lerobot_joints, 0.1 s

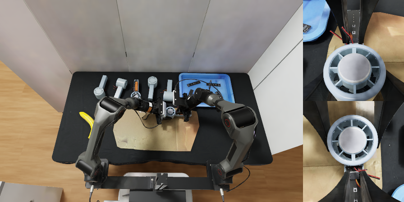R joints 18 110 -62 29 41 -92, 320 -120 55, 2 36 -93, 100 -2 1, 10. L joints -30 134 -70 83 -48 -36, 321 -68 30, 0 -85 -53, -100 1 0, 59. Camera -110 30 1013, 46 1 -89, 2 -100 0
{"right_j1.pos": 18.4, "right_j2.pos": 110.2, "right_j3.pos": -61.8, "right_j4.pos": 29.2, "right_j5.pos": 41.2, "right_j6.pos": -91.6, "right_grip.pos": 10, "left_j1.pos": -30.3, "left_j2.pos": 133.9, "left_j3.pos": -70.2, "left_j4.pos": 83.0, "left_j5.pos": -47.8, "left_j6.pos": -35.8, "left_grip.pos": 59}

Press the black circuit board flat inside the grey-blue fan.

{"right_j1.pos": 18.4, "right_j2.pos": 110.2, "right_j3.pos": -61.7, "right_j4.pos": 29.3, "right_j5.pos": 41.1, "right_j6.pos": -91.6, "right_grip.pos": 0, "left_j1.pos": -30.3, "left_j2.pos": 133.9, "left_j3.pos": -70.2, "left_j4.pos": 83.0, "left_j5.pos": -47.8, "left_j6.pos": -35.8, "left_grip.pos": 18}
